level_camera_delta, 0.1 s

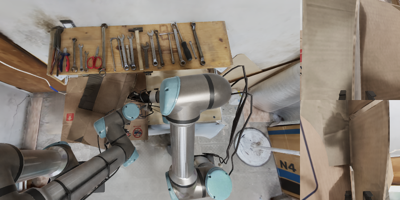R -135 930 230, -86 50 10, -47 -86 21, 18. L -207 897 70, -42 91 -7, -89 -39 26, 27. Camera 1024, 0 97 22, 100 0 0

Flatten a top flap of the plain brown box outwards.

R540473495501500497499 L518496493505495464524
